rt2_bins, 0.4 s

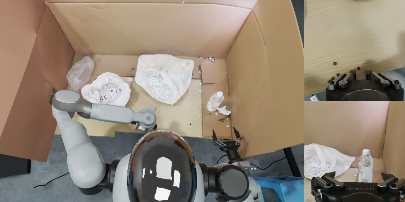R 256 -322 244, 95 15 -28, 15 -99 0, 102. L 300 48 43, 14 -5 -99, -31 -95 0, 19. Camera -22 17 1274, 37 2 -93, 4 -100 0

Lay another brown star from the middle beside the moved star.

0 128 128 128 128 128 128 0 128 129 127 128 128 128 205
